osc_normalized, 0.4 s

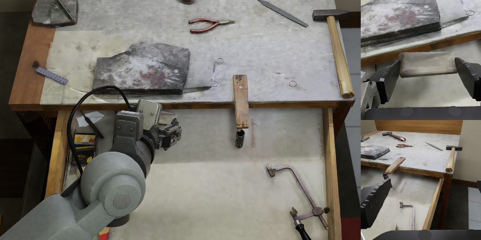R 420 -316 159, 92 29 -25, 30 -96 -1, 100. L 624 85 36, 75 -14 -64, -20 -98 -2, 64. Camera 117 -9 859, 52 5 -85, 2 -100 -5

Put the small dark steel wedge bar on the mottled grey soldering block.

[0.000, 0.000, 0.000, 0.000, 0.000, 0.000, -1.00, 0.301, 0.025, 0.082, -0.024, 0.055, 0.171, 0.54]
